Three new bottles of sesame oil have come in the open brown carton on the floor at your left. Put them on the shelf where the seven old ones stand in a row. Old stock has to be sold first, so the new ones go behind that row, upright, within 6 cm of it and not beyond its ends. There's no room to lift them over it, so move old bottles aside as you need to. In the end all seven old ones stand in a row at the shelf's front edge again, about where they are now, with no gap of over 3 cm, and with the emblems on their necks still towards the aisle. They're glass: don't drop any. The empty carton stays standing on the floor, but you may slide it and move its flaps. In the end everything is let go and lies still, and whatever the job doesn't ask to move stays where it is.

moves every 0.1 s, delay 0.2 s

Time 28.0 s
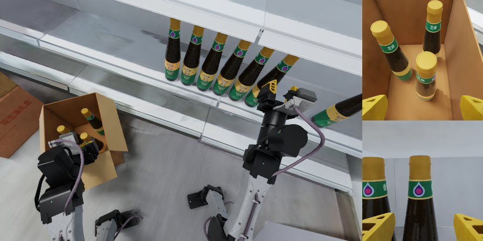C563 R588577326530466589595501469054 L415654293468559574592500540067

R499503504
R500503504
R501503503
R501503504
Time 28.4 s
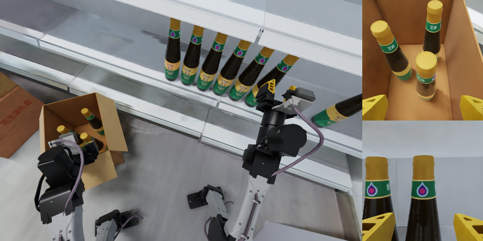C563 R587577326529466589595500469054 L415654293468559574592500540067

R505503516
R508503526
R509500530
R506495522
R504490515
R501481506505500498500
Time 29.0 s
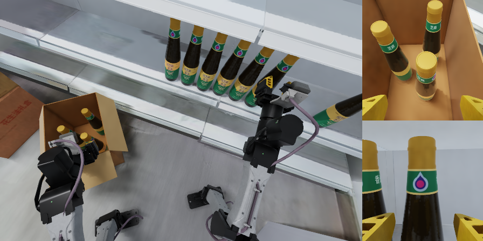C563 R591582336530472591595500469054 L415654293468559574592500540067

R501481506505500498500
R501487508503500498500
R502489508503500499500
R501488507503500499500
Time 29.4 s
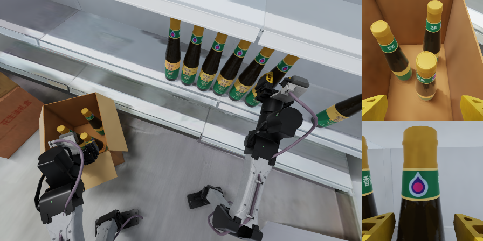C563 R592581339530470591595500469054 L415654293468559574592500540067

R501486506504499499500
R500486505504499499500
R500487503504499499500
R499488501503499499500
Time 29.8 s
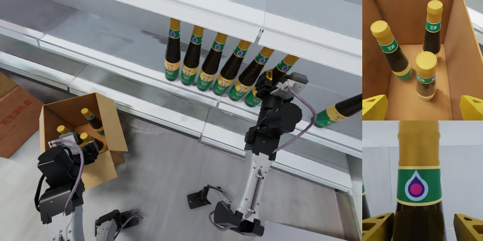C563 R593581342530471591595500469054 L415654293468559574592500540067

R498487499503499499500
R498487498504499499500
R498488499503499499500
R498489499503499499500
